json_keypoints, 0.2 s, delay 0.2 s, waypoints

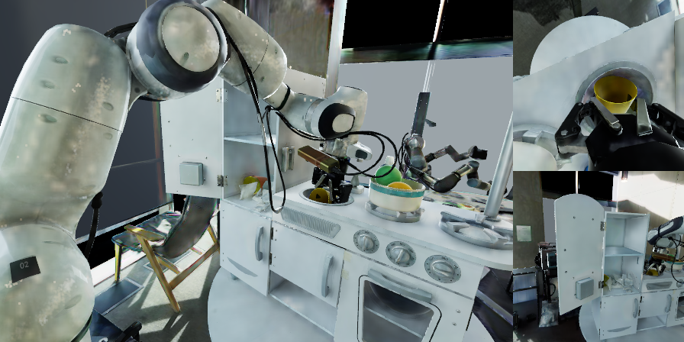R 636 -223 428, 11 13 -99, 58 80 17, 71. Camera -84 -362 699, 85 46 -24, 48 -87 3
{"arm": {"points": [623.3, -238.9, 546.1, 609.7, -259.5, 420.2, 662.1, -186.8, 435.5]}}

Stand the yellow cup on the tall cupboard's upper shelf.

{"arm": {"points": [611.0, -247.0, 615.7, 610.6, -252.4, 493.1, 640.2, -211.2, 502.0]}}
